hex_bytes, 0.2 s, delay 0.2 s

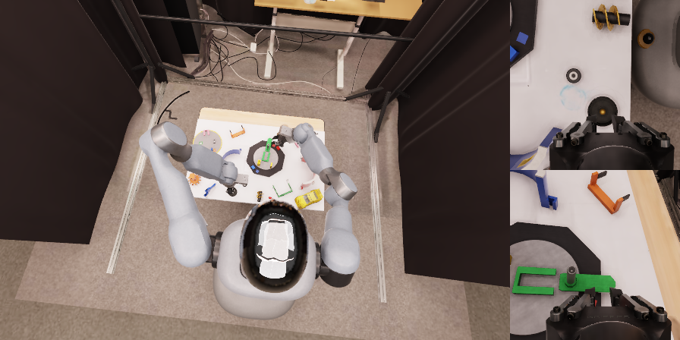R 121 1357 630, -44 86 26, 22 -17 96, 21. L -106 1341 329, 0 100 0, -10 0 -99, 23. Camera 1400, 1 95 31, 100 -1 0

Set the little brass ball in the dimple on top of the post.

7F786A8307A97EE7D1CD2800800800800800800C84
